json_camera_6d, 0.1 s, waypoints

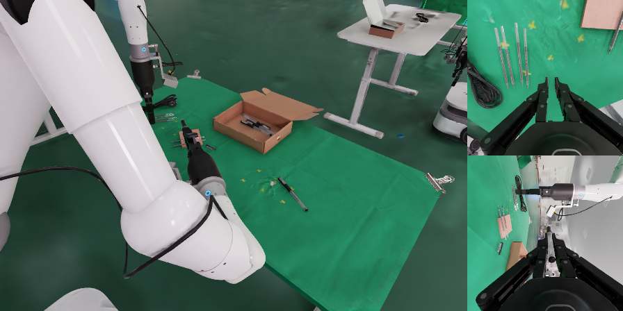R -134 -67 857, -34 -59 73, 1 -78 -63, 8. L -309 -133 1143, -2 79 62, 30 59 -75, 13. Camera 663, 0 -77 -63
{"right": {"position": [-0.134, -0.067, 0.857], "rotation": [-0.941, 0.209, -0.268, 0.006, -0.777, -0.629], "gripper": 0.008}, "left": {"position": [-0.309, -0.133, 1.143], "rotation": [0.953, -0.174, 0.246, 0.301, 0.593, -0.747], "gripper": 0.013}}

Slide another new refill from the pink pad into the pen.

{"right": {"position": [-0.133, -0.066, 0.857], "rotation": [-0.941, 0.210, -0.266, 0.004, -0.777, -0.630], "gripper": 0.000}, "left": {"position": [-0.281, -0.120, 1.127], "rotation": [0.956, -0.178, 0.232, 0.292, 0.605, -0.740], "gripper": 0.017}}
